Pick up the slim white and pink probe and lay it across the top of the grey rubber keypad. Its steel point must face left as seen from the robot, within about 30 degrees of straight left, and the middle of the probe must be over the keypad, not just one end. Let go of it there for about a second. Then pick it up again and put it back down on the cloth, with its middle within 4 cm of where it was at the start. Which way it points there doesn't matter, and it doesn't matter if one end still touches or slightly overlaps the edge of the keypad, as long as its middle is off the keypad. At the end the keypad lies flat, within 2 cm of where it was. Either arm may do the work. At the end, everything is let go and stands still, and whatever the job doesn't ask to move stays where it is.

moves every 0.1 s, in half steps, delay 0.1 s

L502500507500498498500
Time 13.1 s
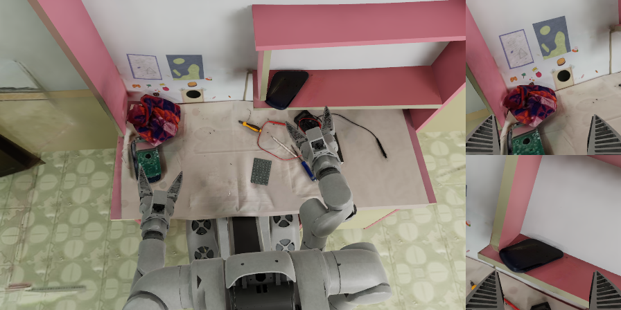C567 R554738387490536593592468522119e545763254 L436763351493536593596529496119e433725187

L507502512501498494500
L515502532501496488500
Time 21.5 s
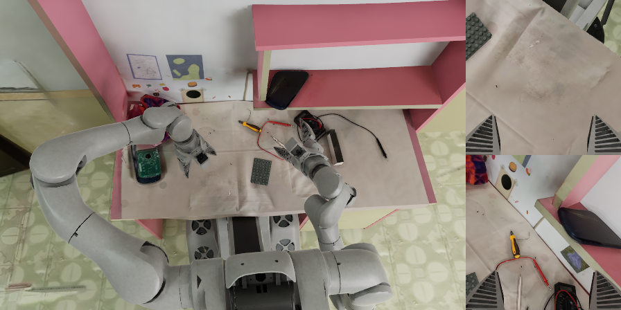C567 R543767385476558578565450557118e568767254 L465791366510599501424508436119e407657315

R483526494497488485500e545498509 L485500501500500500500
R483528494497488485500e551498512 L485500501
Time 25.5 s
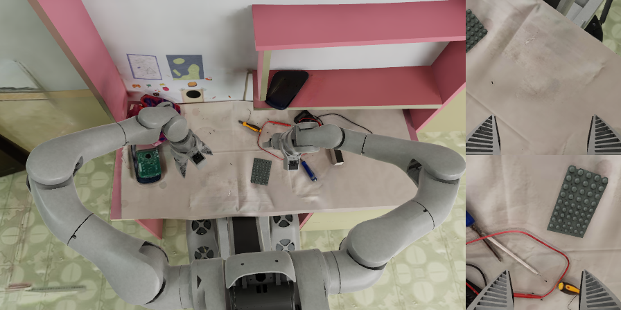C567 R535797389484591537401488488092e621704318 L462791366510599501424508436119e406656314

R508506502497478495500
R505506503497480495500
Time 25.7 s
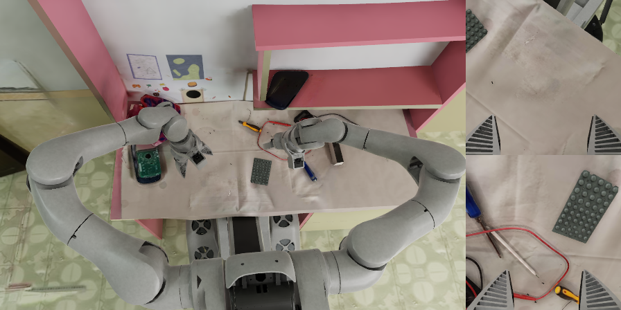C567 R536798389482592534403490478092e621703318 L462791366510599501424508436119e406656314

R503508503497476495500
R506508501498474493500
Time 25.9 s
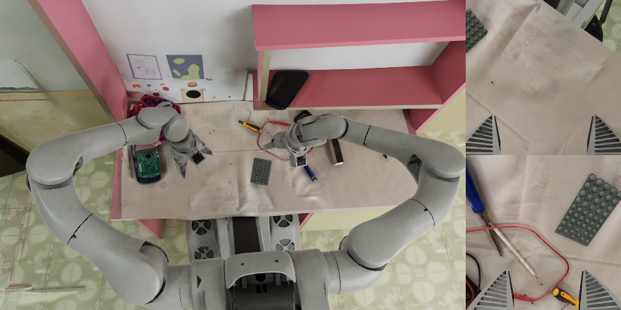C567 R537799389481593532405491470092e621703319 L462791366510599501424508436119e406656314

R504504501499486496500
R502504500499488496500
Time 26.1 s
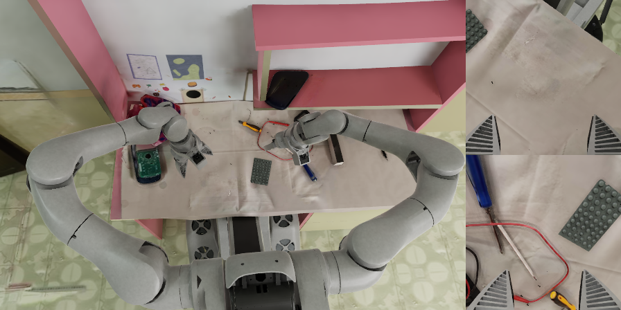C567 R537799390480593530407492463092e620702321 L462791366510599501424508436119e406656314

R502506500497482495500
R504508501497480495500
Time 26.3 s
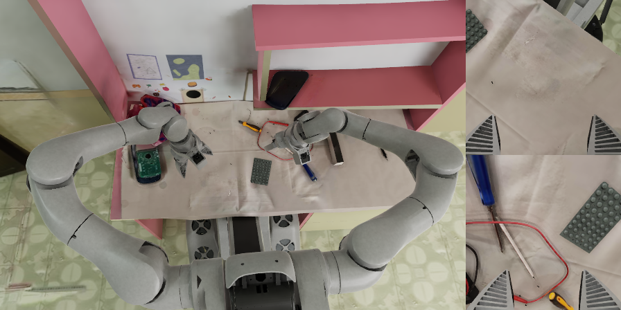C567 R537799390480594529409493459092e619702321 L462791366510599501424508436119e406656314

R504506501497482495500
R502502500499490498500
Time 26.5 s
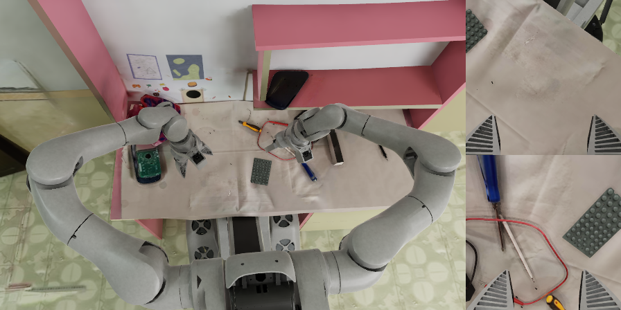C567 R537800390480594526412494453092e618701323 L462791366510599501424508436119e406656314

R501502502499490496500
R503502503498484493500
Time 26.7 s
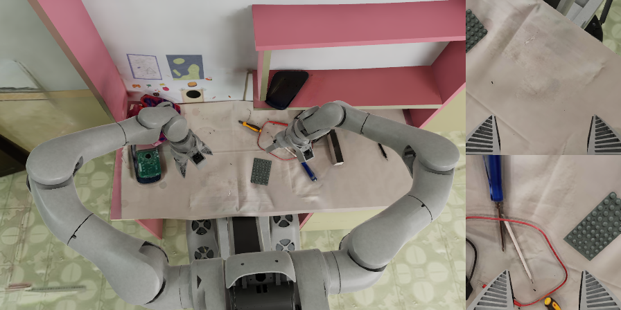C567 R538801390480595525414494450092e617701324 L462791366510599501424508436119e406656314

R501502502496482493500
R501502502496482493500
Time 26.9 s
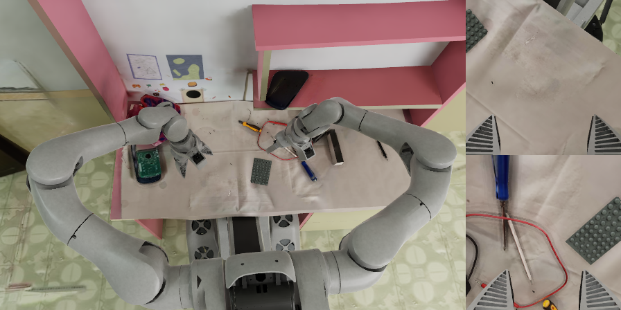C567 R538801390480596522417496445092e615701326 L462791366510599501424508436119e406656314

R501500502499488496500
R501500502497488495500
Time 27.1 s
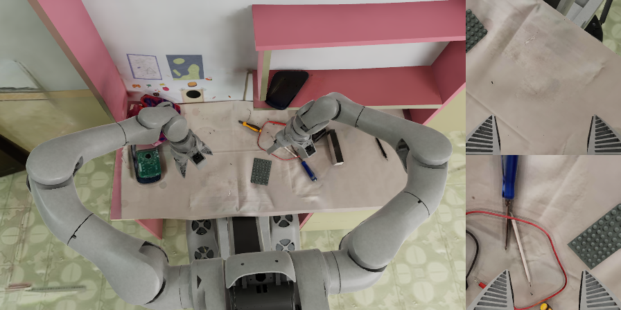C567 R538802390481596520420497441092e613700328 L462791366510599501424508436119e406656314

R501502502494482490500
R501500504495478488500
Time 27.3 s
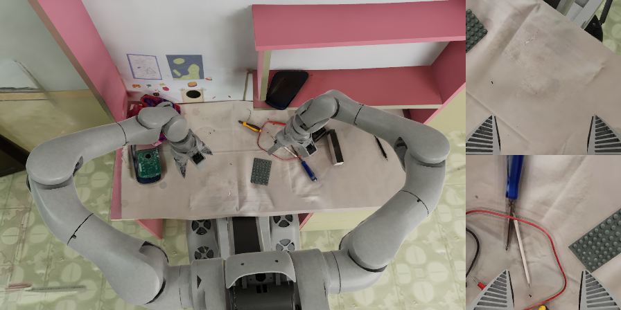C567 R539802390483597517422497437092e612700329 L462791366510599501424508436119e406656314

R499498504496486493500
R499498504496488493500
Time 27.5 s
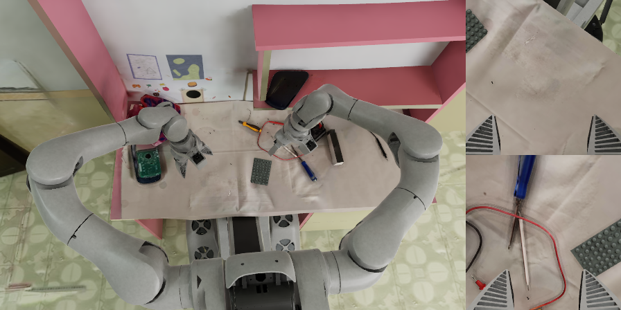C567 R539802390485598514427499431092e608699333 L462791366510599501424508436119e406656314

R501498504496486491500
R498496501497492495500e480476516
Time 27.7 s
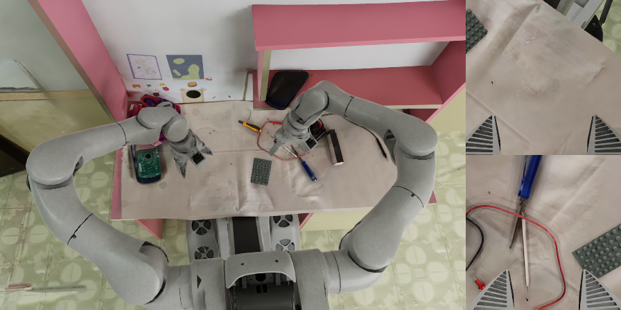C567 R539803390487598512430499429092e606698334 L462791366510599501424508436119e406656314

R498498501e492478508
R496492509
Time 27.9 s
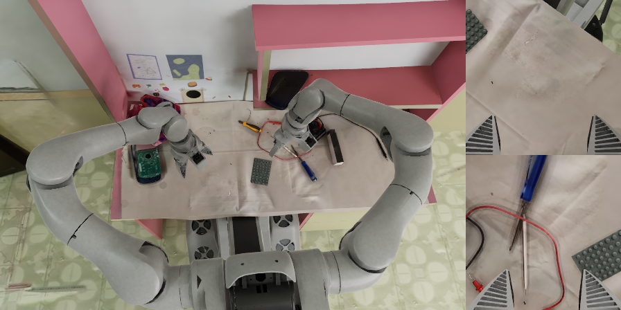C567 R540803390489599511431500427092e604697335 L462791366510599501424508436119e406656314

R495496503
hold
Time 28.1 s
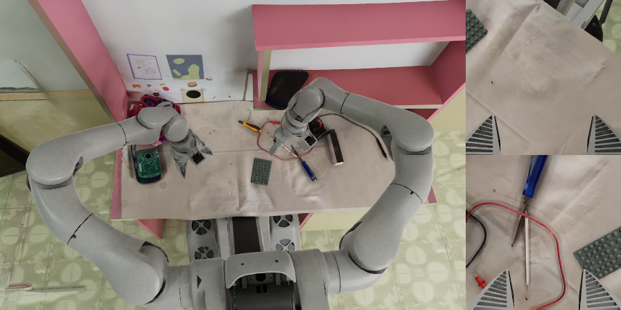C567 R539802391488599511431500427092e604696335 L462791366510599501424508436119e406656314

hold
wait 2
R510506502501500502475
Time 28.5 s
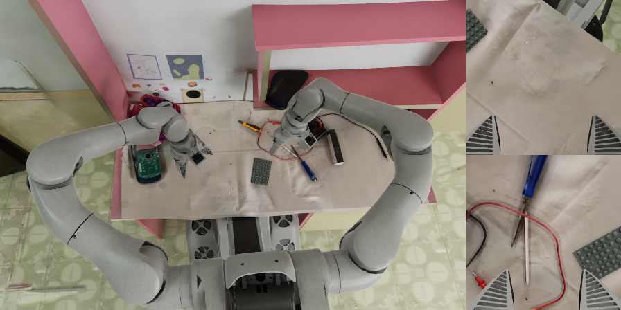C567 R539802390488599511431500427092e604695335 L462791366510599501424508436119e406656314

R519512505503500503475
R521512505502502500492
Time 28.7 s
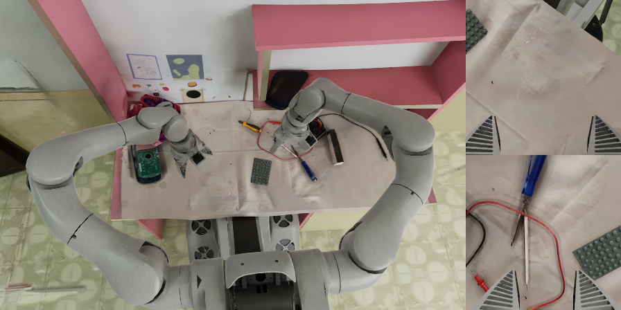C567 R540802391487598512431500427071e605696335 L462791366510599501424508436119e406656314

R518514502501502502480
R519518505503500503478e517494488
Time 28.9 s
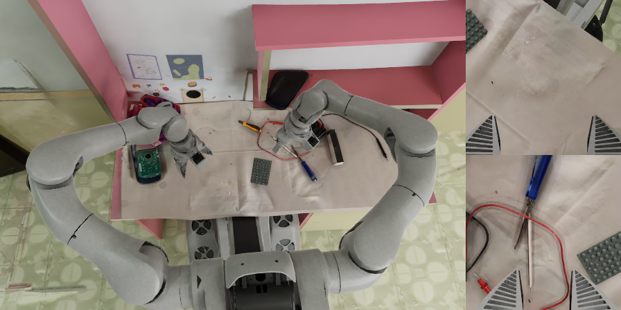C567 R541803391486598512431500428060e607696334 L462791366510599501424508436119e406656314

R522520503504500501491e517492488
R513508515506502501500
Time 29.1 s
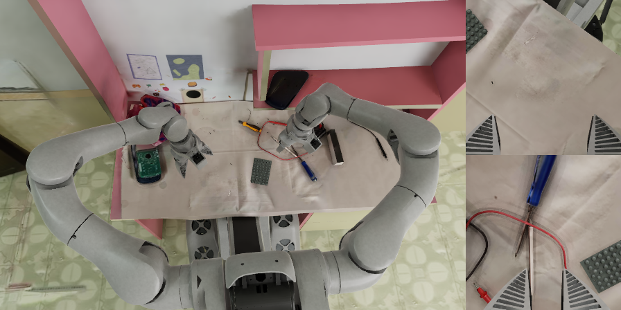C567 R543806391486598513431499428043e608696332 L462791366510599501424508436119e406656314

R514508512
R515512506501500502500
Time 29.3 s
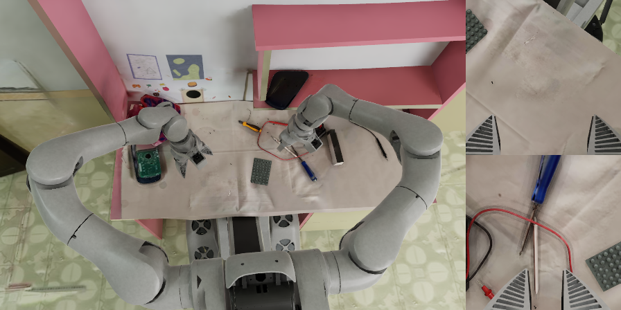C567 R544807392485598515430500428043e610696331 L462791366510599501424508436119e406656314

R516514504
R514514501
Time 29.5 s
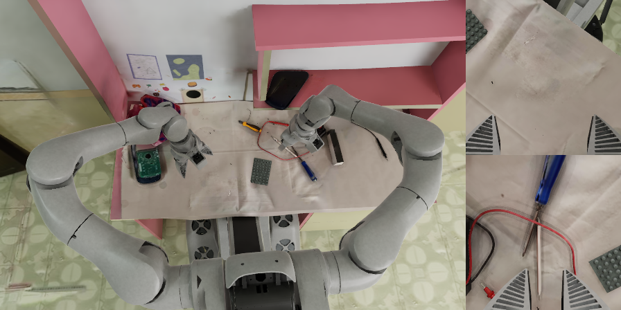C567 R545807393484598515431500428043e610696331 L462791366510599501424508436119e406656314

R510514500502502500478
R508514502502502500478
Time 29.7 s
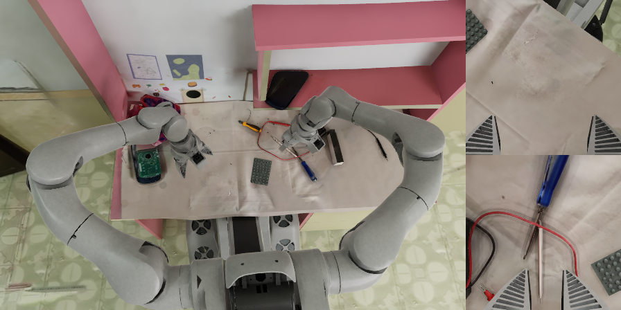C567 R546808393483597515430499428037e611697330 L462791366510599501424508436119e406656314

R508514502500500498491
R507512504
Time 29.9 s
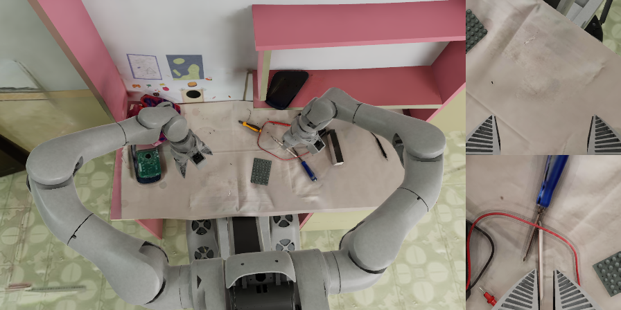C567 R546810393483597516430499429020e611697330 L462791366510599501424508436119e406656314

R504512501
R504512501
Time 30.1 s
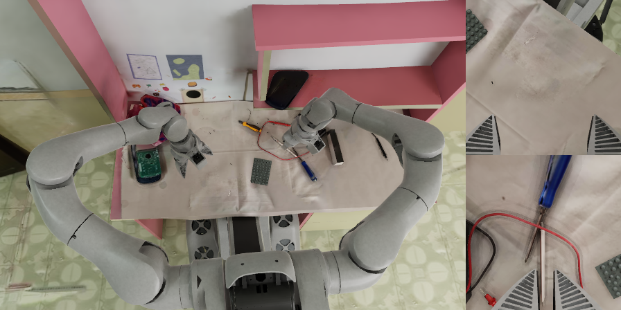C567 R547810393484597516430500429020e611698330 L462791366510599501424508436119e406656314

R504510501
R504508501
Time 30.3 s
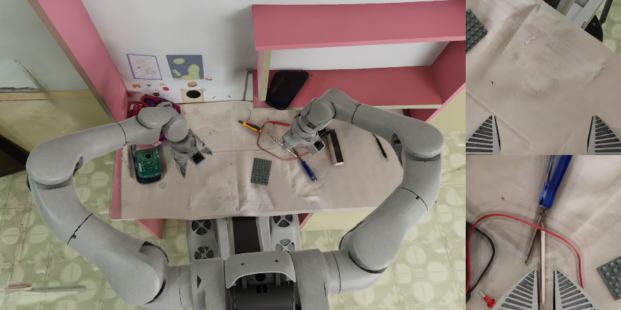C567 R547811393484597515430500429020e611698330 L462791366510599501424508436119e406656314

R504508501
R504508501
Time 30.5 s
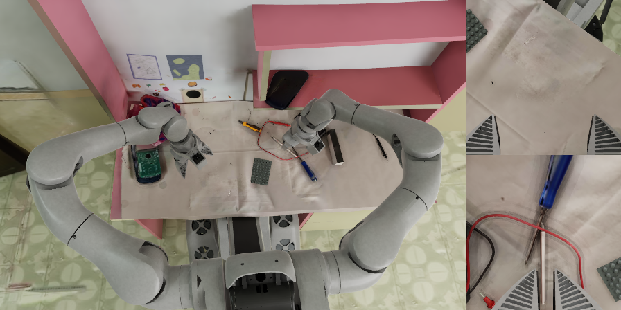C567 R547812393484597515430500429020e611698330 L462791366510599501424508436119e406656314

R504508501
R504508501
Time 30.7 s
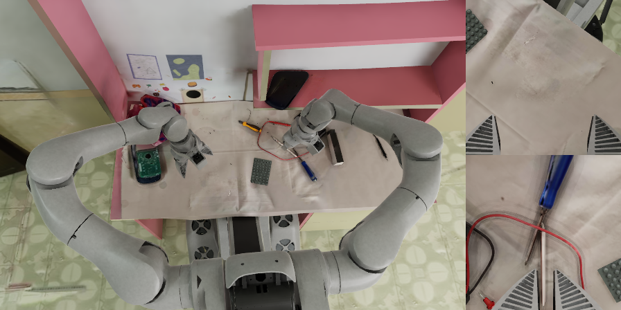C567 R547812394484597515430500429020e611698330 L462791366510599501424508436119e406656314

R504510501
R502510500
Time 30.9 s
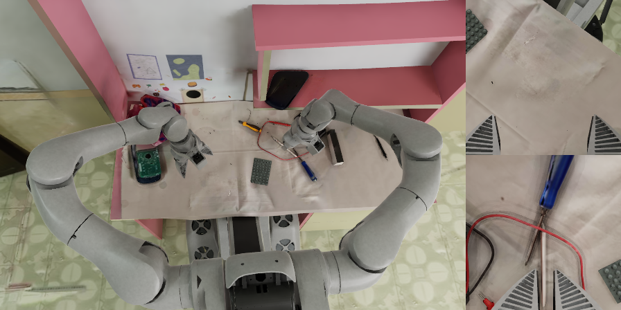C567 R547812394484597516430500429020e611699330 L462791366510599501424508436119e406656314

R502508500
R502508500
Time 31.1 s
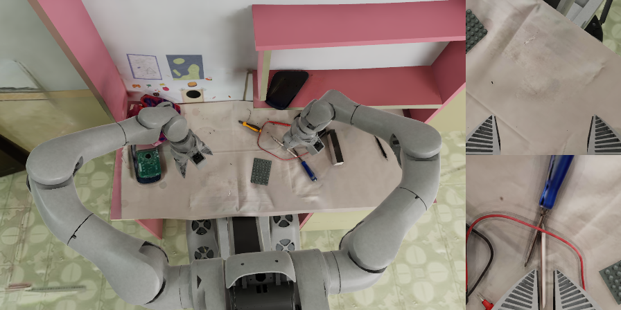C567 R547813394484597515430500429020e611699330 L462791366510599501424508436119e406656314

R504508501
R504508501
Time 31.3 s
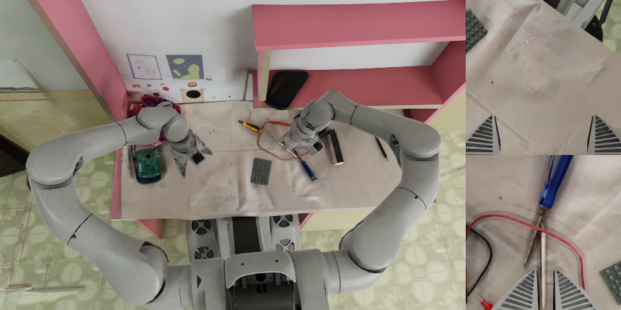C567 R547813394484597515430500429020e610699330 L462791366510599501424508436119e406656314

R504508501
R502506500
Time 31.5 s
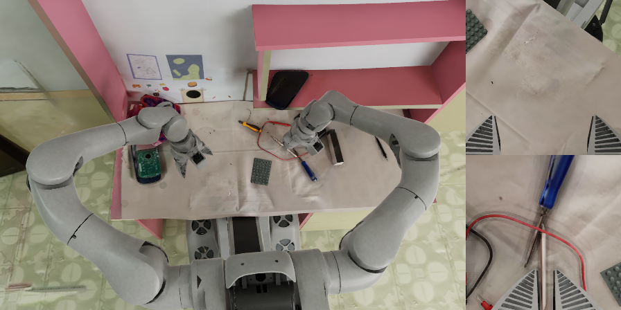C567 R547814394484597515430500429020e610699330 L462791366510599501424508436119e406656314

R502504500
R504504501
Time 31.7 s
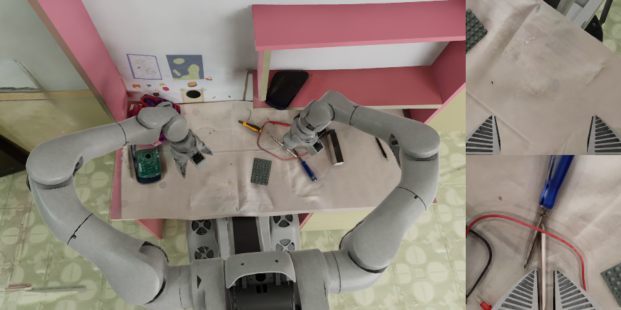C567 R547814394484597515430500428020e610699330 L462791366510599501424508436119e406656314

R504504501
R504502501
hold
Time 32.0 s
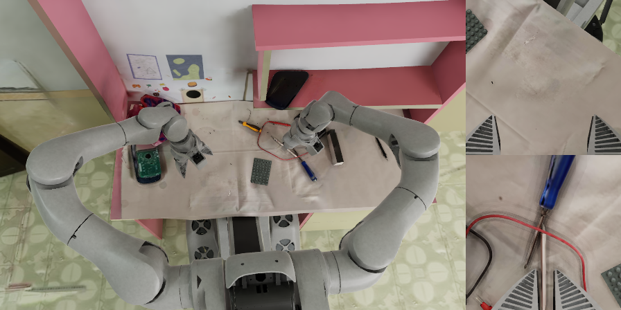C567 R547814394484597516430500428020e610699330 L462791366510599501424508436119e406656314

hold
R502502500
R500504500
R500504500500500500480
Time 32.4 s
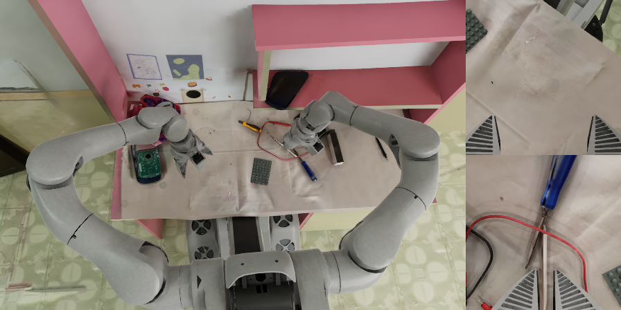C567 R547815394484597516430500428020e610700330 L462791366510599501424508436119e406656314

R500502500500500500480
R500500500500500500495
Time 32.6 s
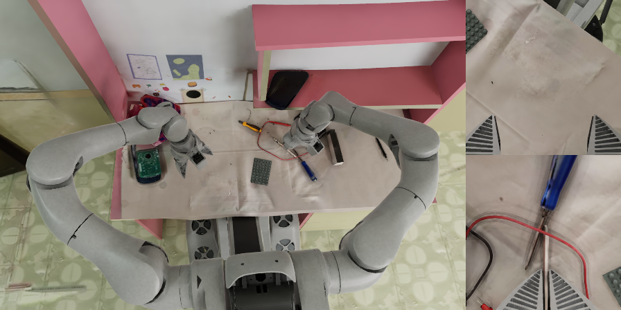C567 R547815394484597516430500428005e610700330 L462791366510599501424508436119e406656314

R500500500500500500495
R500500500500500500495
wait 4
R495498503
R492498506
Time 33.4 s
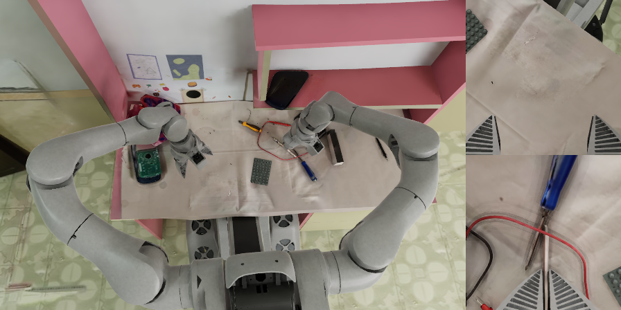C567 R547815394484597516430500428005e610700330 L462791366510599501424508436119e406656314

R487496509
R485496511
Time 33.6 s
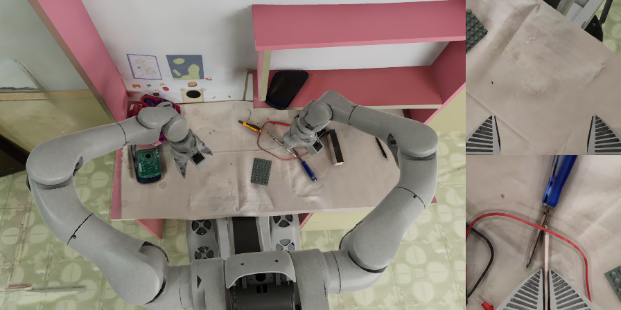C567 R547815395485597516430501428005e609700331 L462791366510599501424508436119e406656314

R486496507
R487492503
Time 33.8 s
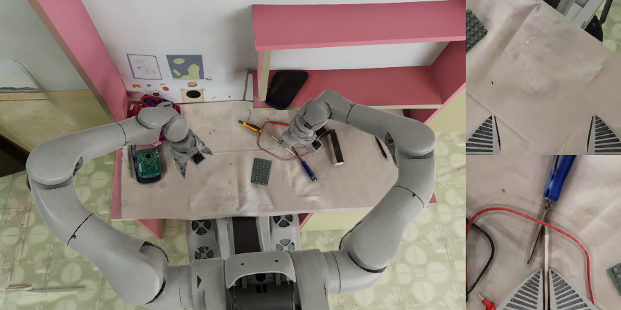C567 R546815396485598516430501428005e608700332 L462791366510599501424508436119e406656314

R487490503
R488480505
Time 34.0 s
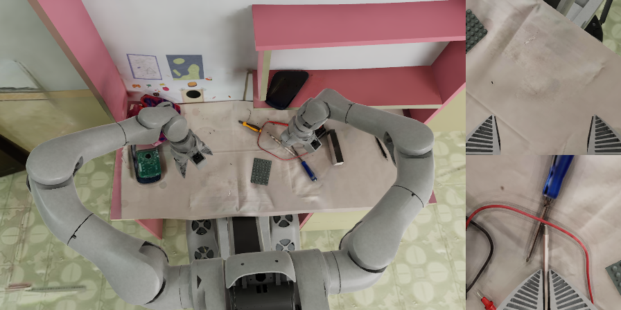C567 R545815396485598516430501428005e608700332 L462791366510599501424508436119e406656314

R491470504
R495464503
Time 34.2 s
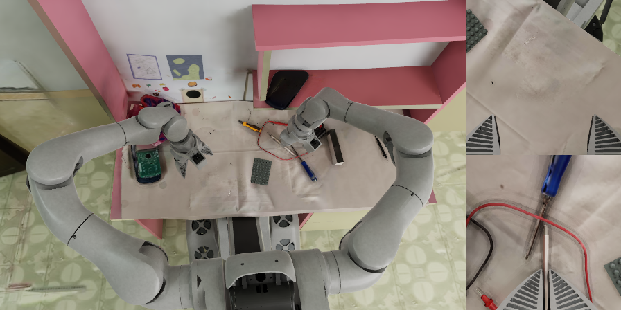C567 R545813396485598515430500428005e607699333 L462791366510599501424508436119e406656314

R498462501
R499468504
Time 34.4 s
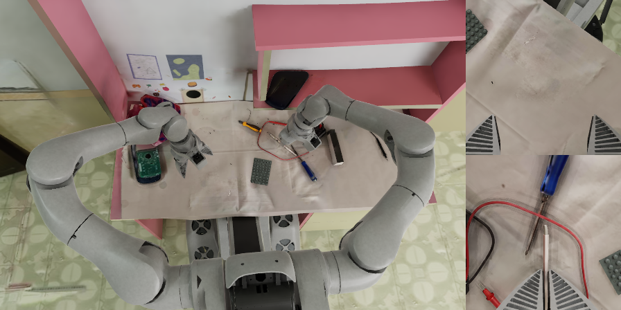C567 R544811396484598515430500428005e607698333 L462791366510599501424508436119e406656314

R497480505
R497488503
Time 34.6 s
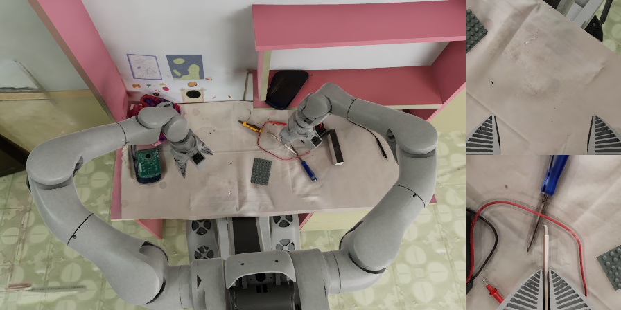C567 R544809396484598515430500428005e608697333 L462791366510599501424508436119e406656314

R498490501
R497492503
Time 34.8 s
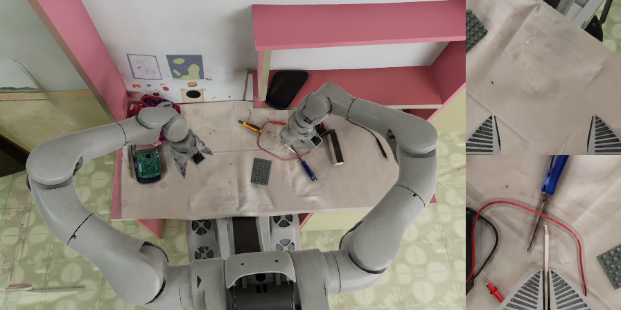C567 R544808396484598515430500428005e608697333 L462791366510599501424508436119e406656314

R497492503
R497492503
R498494501
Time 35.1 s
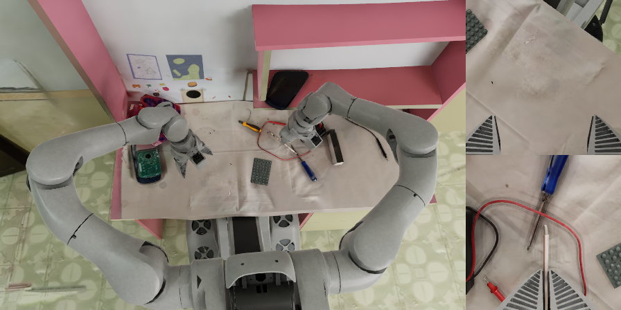C567 R544808397484598515430500428005e608696333 L462791366510599501424508436119e406656314

hold
hold
